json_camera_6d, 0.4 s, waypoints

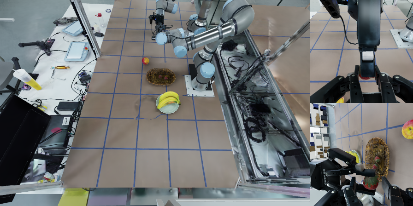R 38 -575 1165, -3 99 12, -3 -12 99, 55. L 38 -568 1166, -2 -45 89, 100 2 4, 33. Camera 1030, 4 -48 -88
{"right": {"position": [0.038, -0.575, 1.165], "rotation": [-0.999, -0.024, -0.035, -0.032, -0.116, 0.993], "gripper": 0.055}, "left": {"position": [0.038, -0.568, 1.166], "rotation": [0.033, -0.894, -0.447, 0.999, 0.019, 0.037], "gripper": 0.033}}

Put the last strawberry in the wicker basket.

{"right": {"position": [0.039, -0.598, 1.162], "rotation": [-0.999, -0.026, -0.037, -0.034, -0.116, 0.993], "gripper": 0.054}, "left": {"position": [0.039, -0.568, 1.167], "rotation": [0.031, -0.893, -0.449, 0.999, 0.017, 0.035], "gripper": 0.000}}
